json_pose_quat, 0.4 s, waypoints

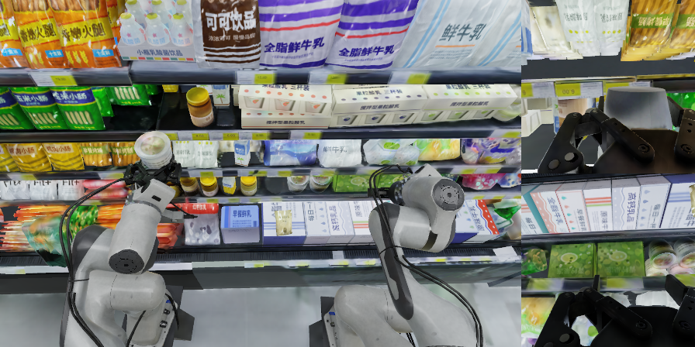R 350 -425 605, 48 -1 -88, -3 100 -2, 87. L 335 289 755, 96 12 -26, -11 99 4, 79. Camera -134 -28 1462, 52 2 -85, 7 -100 2
{"right": {"position": [0.350, -0.425, 0.605], "rotation": [0.248, -0.017, 0.969, -0.008], "gripper": 0.087}, "left": {"position": [0.335, 0.289, 0.755], "rotation": [0.607, -0.034, 0.793, 0.049], "gripper": 0.079}}

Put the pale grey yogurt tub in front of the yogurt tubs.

{"left": {"position": [0.350, 0.116, 0.705], "rotation": [0.607, -0.036, 0.794, 0.031], "gripper": 0.039}}
